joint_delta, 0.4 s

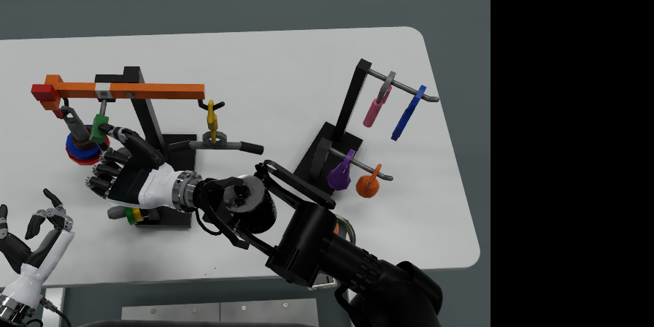R joints 44 1 43 88 43 -38 -6, 437 144 301, 84 44 31, 6 50 -86, 17, tips -67 117 185, -76 161 203, -73 119 151, -92 124 140, -112 128 130. L joints 11 38 -51 -96 -99 -22 27, 381 296 178, 86 51 5, 50 -81 -31, 60, tips 48 103 185, 50 195 193, 53 127 144, 74 131 135, 95 135 126. Camera 82 -48 894, 44 -3 -90, -7 -100 0

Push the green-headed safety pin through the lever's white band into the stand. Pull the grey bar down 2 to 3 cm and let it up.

R500502497500499499501483i500499500 L501496502501502500501506t500500500i500500500r500500500
